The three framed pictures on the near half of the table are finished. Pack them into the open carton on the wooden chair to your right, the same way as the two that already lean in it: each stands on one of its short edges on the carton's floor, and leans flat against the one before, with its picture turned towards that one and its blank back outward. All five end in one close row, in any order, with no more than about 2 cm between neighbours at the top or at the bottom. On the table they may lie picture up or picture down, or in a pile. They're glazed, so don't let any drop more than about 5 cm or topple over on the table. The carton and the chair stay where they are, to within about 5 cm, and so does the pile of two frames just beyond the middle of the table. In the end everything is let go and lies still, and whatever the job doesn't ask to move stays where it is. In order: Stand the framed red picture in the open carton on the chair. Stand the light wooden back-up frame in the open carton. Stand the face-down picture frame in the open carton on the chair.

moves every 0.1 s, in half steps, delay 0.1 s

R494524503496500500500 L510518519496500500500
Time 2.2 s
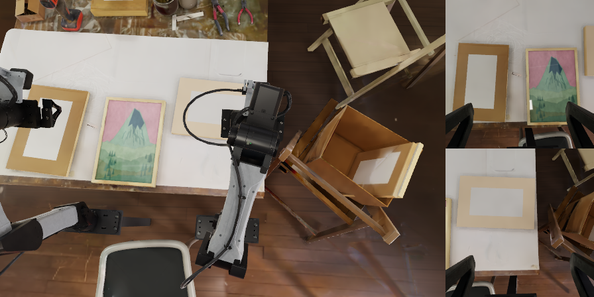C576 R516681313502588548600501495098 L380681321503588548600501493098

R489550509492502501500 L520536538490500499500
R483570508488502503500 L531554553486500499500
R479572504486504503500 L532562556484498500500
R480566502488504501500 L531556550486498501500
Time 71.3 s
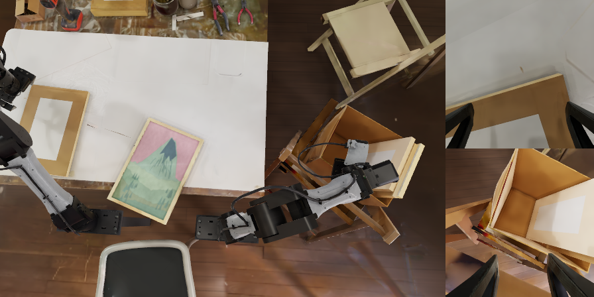C576 R596738296524585546597483481051 L318746359474596506541505591098

R406458532509502509500 L463486506509470509500
R407460528509502509500 L463486506509470509500
R399468524509502511500 L463486506509468509500
R385468526507500511500 L459488506511466509500
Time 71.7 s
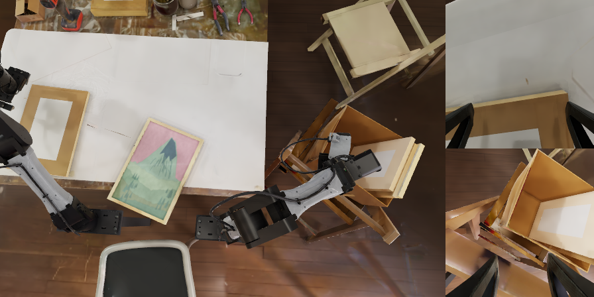C576 R585734299525586544597477489051 L314746360472596504528504596098

R403470522509504511500 L465488504509470507500
R401472520509506511500 L473504505507478507500
R394478515509506513500 L481518508507486507500
R381478518509504513500 L487534507505492507500
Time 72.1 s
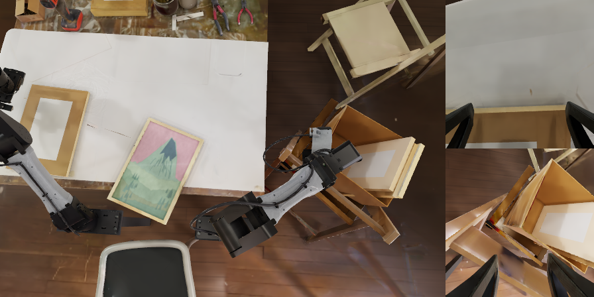C576 R573731302527586543596471497051 L311748360470595503517503599098

R402480512508506515500 L492534499502494504500
R402484510508506515506 L494528497500494502500
R395490507507506513506 L492524501502494504500
R381490506507502513500 L492530501502494504500
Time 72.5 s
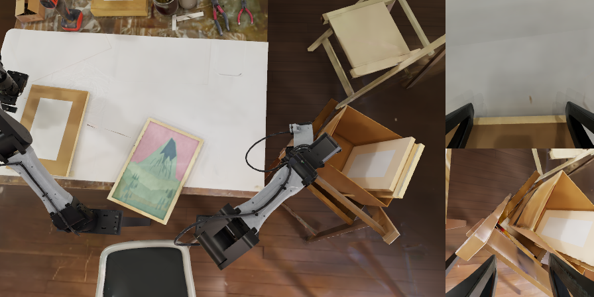C576 R561729304528586543594466505055 L310753360469595503516502599098

R403490502508508515500 L494526497
R406492498508508515500 L494520499
R398498495506506515500 L494516501502496504500
R384498494507502513500 L492516501504496504500
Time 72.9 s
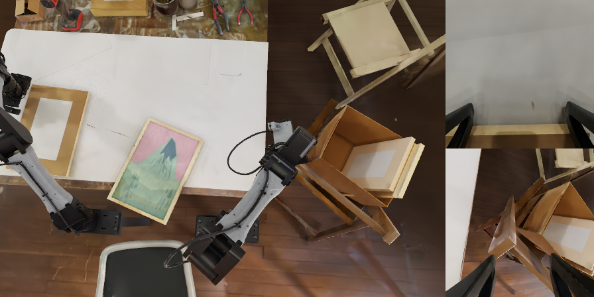C576 R549727306530585543591461513057 L310758360469595503516502599098

R406498492508506515500 L494514499
R409500486506506515506 L494504501
R403504484504506515506 L496504496
R389506482505502513500 L496504496
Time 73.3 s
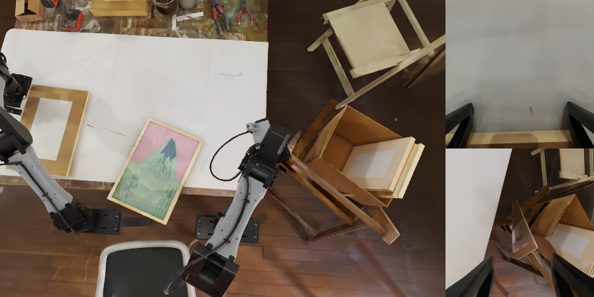C576 R536726307530584546587457522061 L310759360468595504515501599098

R413506483506508515500 L496504496
R418508475506508515500 L496504496
R413510471505504513500 L496504496
R399510467505500513500 L498504496
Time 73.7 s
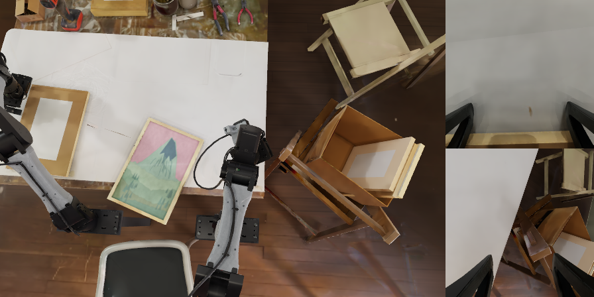C576 R522725306529583548582452531062 L310759360468595505515500599098

R423510472506506515500 L498504496
R427512466506506515507 L499504494
R422514460505502513507 L498504496
R410516456505498511500 L498504496
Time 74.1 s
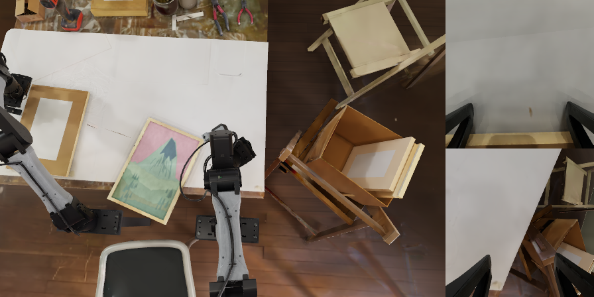C576 R509725304528581552575448540067 L310759360468594505514500599098

R434514463504506515500 L498504496
R438514459507506513500 L498504496
R433516453505502513500 L498502496
R423518448505496511500 L498504496
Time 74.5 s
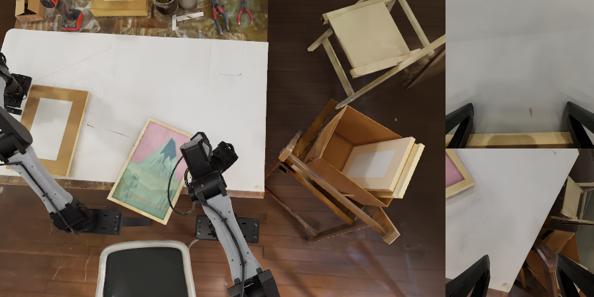C576 R496726301524578557566443549069 L309759360467594505514500599098

R450516457504506515500 L498504496
R452518455505506513508 L500504496
R447520448505502511508 L500502496
R436522441505496509500 L500504496
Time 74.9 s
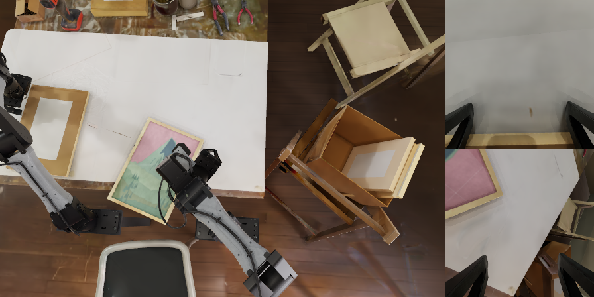C576 R485726296520575563556439556074 L309759360467594505514500599098

R440520437507498511500 L500504496
R442518438507498511500 L500504496
R444514440509498513500 L500502496
R446512438510498515500 L500502496
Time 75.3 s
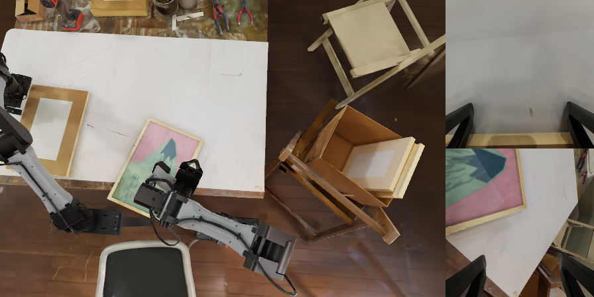C576 R472729287514572568539433563076 L309759360467594505514500599098

R446506436510498517500 L500502498
R444502436510498519500 L500504496
R447502434510498519500 L500504498
R449504432510496519500 L500504498
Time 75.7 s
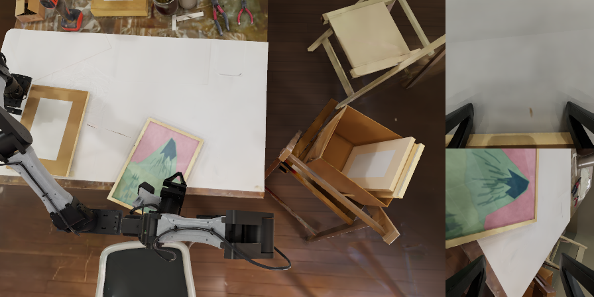C576 R461732278506566575524426563076 L309759360467594505514500599098

R453506431508496519500 L500502498
R457506429508496519500
R461508428508494517500
R465510430508496517500
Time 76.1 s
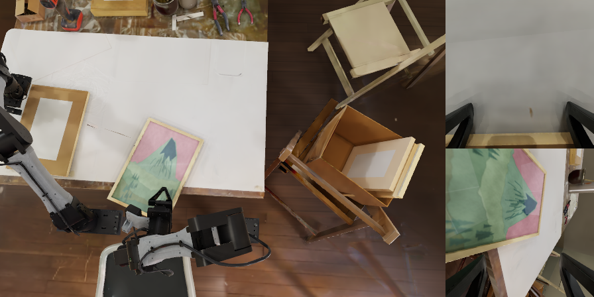C576 R451734267496559580510420560076 L309759360467594505514500599098

R469514430510494515500
R469518428513492513500
R478518439510494515500
R487522450510496515500
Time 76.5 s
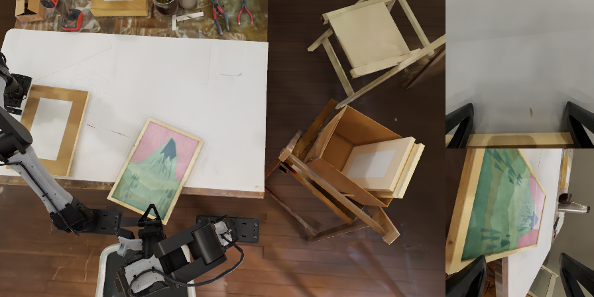C576 R444738255485551585497414551076 L309759360467594505514500599098

R494524459510498515500
R498524466509498513500
R501516474504502517500
R504512482502502518500
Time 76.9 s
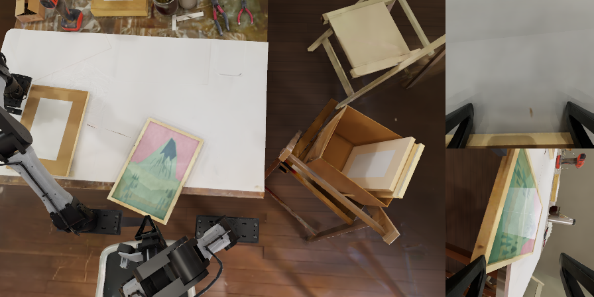C576 R441744249478543588488410541076 L309759360467594505514500599098

R507514487502504518500
R511514491502504516500
R513514493500506516500
R515512496498506516500
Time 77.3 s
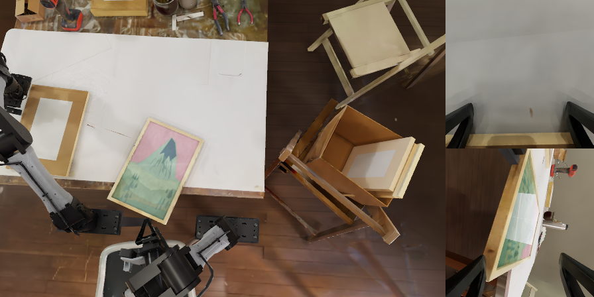C576 R440747247473537589485407534076 L309759360467594505514500599098

R517512496499506514500
R519512496501506514500
R520508498499508514500
R518502500494510515500
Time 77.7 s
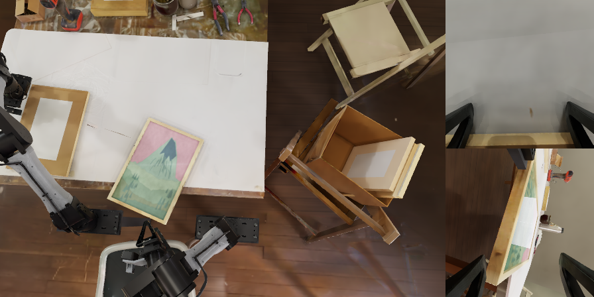C576 R440750246471534589482406530076 L309759360467594504514500599098

R518498502492512517500
R518498502492512517500
R518498502492512517500
R520498502490512515500
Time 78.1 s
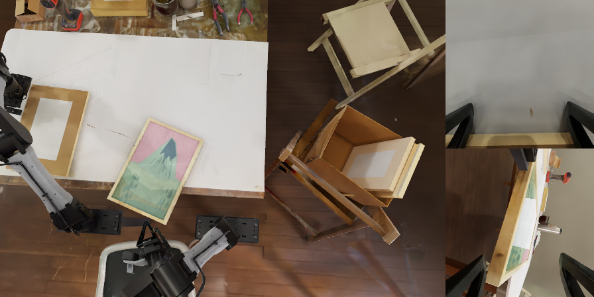C576 R440750246470533590483406529076 L309759360467594504514500599098

R520498502492512515500
R516498502493512513500
R510498499491510513500
R506500501493508511500
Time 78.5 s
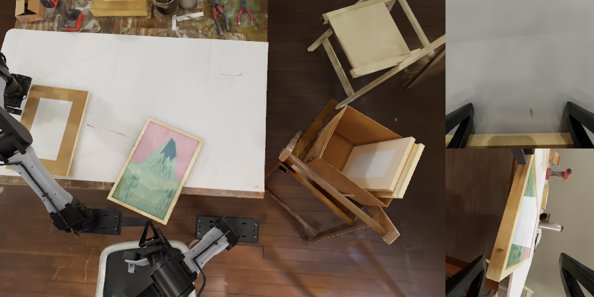C576 R442750246471533590485406530076 L309759360467594504514500599098

R502498500495504510500
R500496498497502508500
R498496498
R498496498
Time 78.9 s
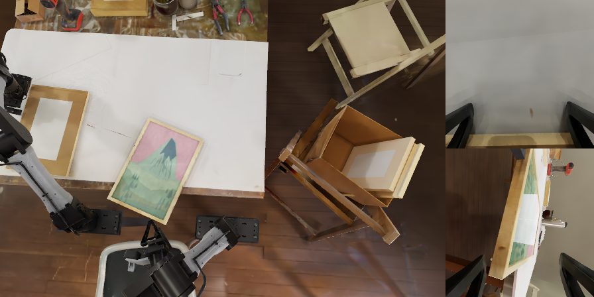C576 R442750246472534590490406532076 L309759360467594504514500599098

hold
hold
hold
hold
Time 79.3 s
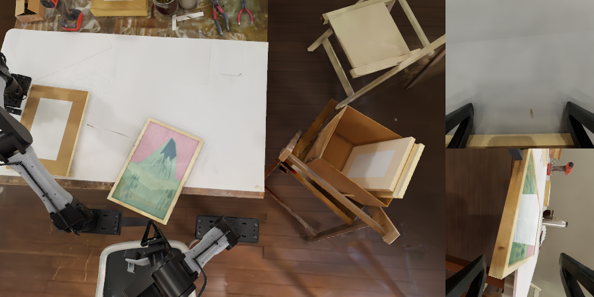C576 R442750246472534590491406533076 L309759360467594504514500599098

R494514517498500502500 L510478501502500498500
R488528533 L518456504506500499500
R489532549 L532456503505502494500
R490528559507498493500 L544458505505506490500
R490520557509496491500 L553458510505510488500
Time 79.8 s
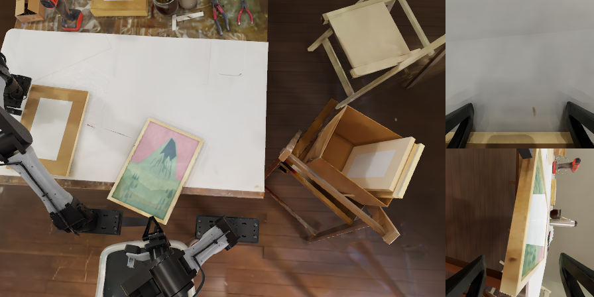C576 R441756250472537588497408538076 L310759359468595503512501599098

R490512555511494489500 L567460517506516485500
R491504551511494487500 L582460521506520481500
R495500550514494485500 L594462526508526477500
R498496536514494483489 L614464528507532473500
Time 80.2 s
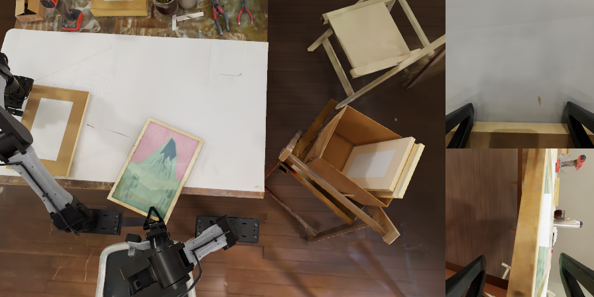C576 R440760258471538588498408539076 L313758358470595500513504599098

R501494524514494481489 L630468530505536468500
R501494514511496487479 L638472527506540464500
R499496512509498493484 L642476523504540462500
R501498512506500497460 L641476517502540462500
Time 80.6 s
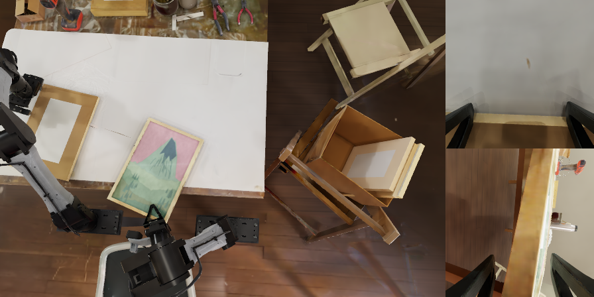C576 R440760260471537589490407536054 L324757358478598500523505597098

R501498512506500499460 L641474515502540462500
R503484512504502496463 L639472513504538462500
R515492506490506485473 L636470508504536462500
R516478504483508486475 L632470504502536464500
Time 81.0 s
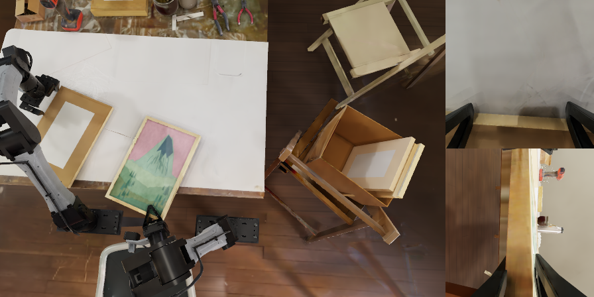C576 R438753261466525591493403525025 L338758358490599496538507592098

R512462501481510492476 L631468500502534464500
R510454499481510494477 L621468499504530466500
R500500500500500500479 L500500500500500500500
R500500500500500500480 L500500500500500500500
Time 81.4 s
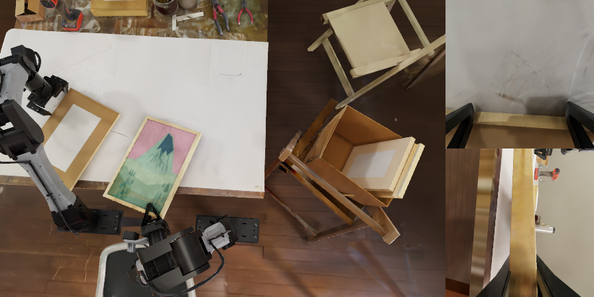C576 R440743262467525591489403523020 L345758357496600493546507589098

R506508503501502494481 L495498506
R508506503496504496481
R504508502494504497490 L498498504
R502508502494504499490 L500498504
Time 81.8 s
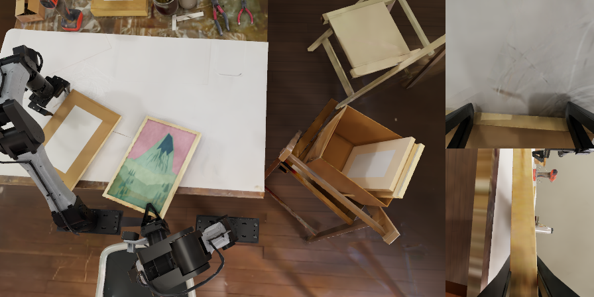C576 R440743262467524591489403521020 L346758357497600493547508588098

R504508502494504499490 L500498504
R504490504492504499490 L499494510504500496500
R505470507490506499490 L499488514507500493500
R505448509488506497490 L500486516509502489500
R505434513488508495490 L502484516509504487500
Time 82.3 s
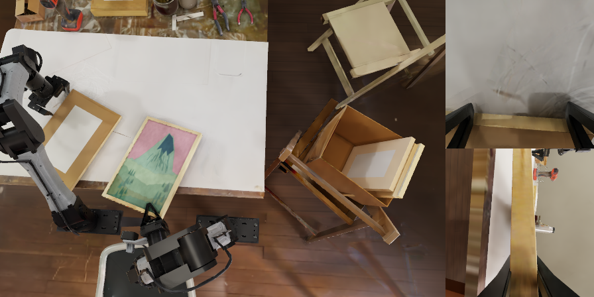C576 R441739262467527591489404524019 L345759357498600493546507588098

R504426521488510499490 L506482515510504485500
R505422529490512501490 L510480515510504485500
R501438526496510500490 L512478515509504487500
R508442539504512500490 L521472512509504489500
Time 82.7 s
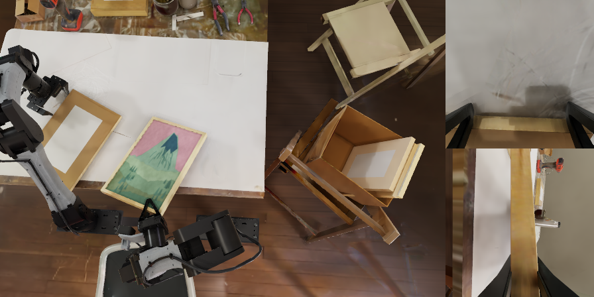C576 R443729265473536589492407535019 L345759357504600493547504588098

R514440554508514503490 L527466509509506489500
R525430569510518505490 L536460506507508489500
R515440552514512501490 L533460508509508489500
R519438550518512500490 L537460510511510489500
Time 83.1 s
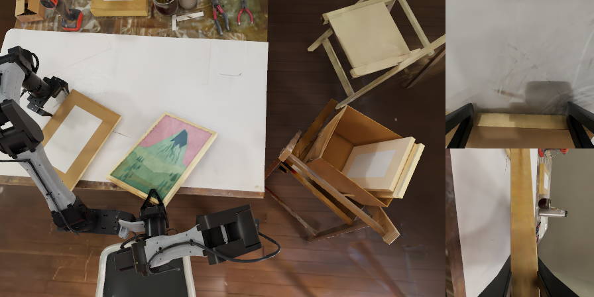C576 R447723272481542589500409542019 L346759356506599491548505588098

R522430559520514502490 L545460511511512489500
R531416572519520508490 L555460508509514487500
R520422556524514505490 L555460508509514487500
R522420555526514503490 L564460505507516487500
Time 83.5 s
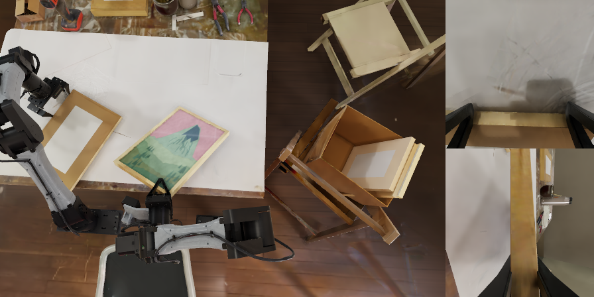C576 R453719279489545589506411546019 L347759355507599491549505587098

R528412561526518505490 L572460502508518485500
R539398570525524509490 L578460500506518483500
R526404557528518505490 L570462503508516483500
R530406555528520503490 L566462503508512485500
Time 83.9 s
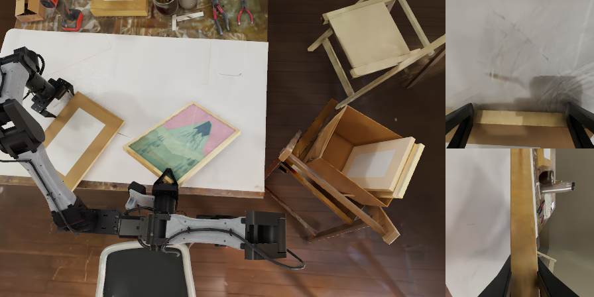C576 R459714286497548588515413547019 L351759354508599488554505584098

R542406561526524503490 L566462499510510485500
R555398568526530505490 L569462497510510485500
R542406555526522501490 L562462503509508487500
R545408551524522499490 L555462508511508487500
